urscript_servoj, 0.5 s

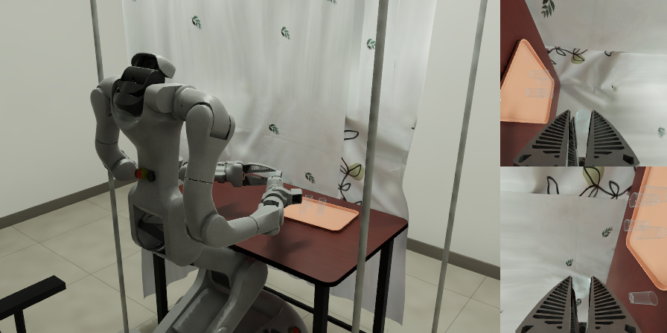R joints -106 -3 4 -104 88 -35 9, 541 -47 175, 84 54 0, 0 0 -100, 32. L joints 82 21 6 -80 -98 54 -16, 548 -5 172, 55 -84 0, 1 0 100, 37. Camera -930 -1144 890, 72 61 -34, 65 -76 0
servoj([-1.8431, -0.0438, 0.0646, -1.8179, 1.5436, -0.6172, 0.1555]) # right
rq_move(186) # right
servoj([1.4398, 0.3643, 0.1085, -1.3964, -1.7127, 0.9390, -0.2812]) # left
rq_move(177) # left

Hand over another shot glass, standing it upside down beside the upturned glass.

rq_move(189) # right
servoj([1.4388, 0.3628, 0.1063, -1.4008, -1.7165, 0.9401, -0.2757]) # left
rq_move(192) # left
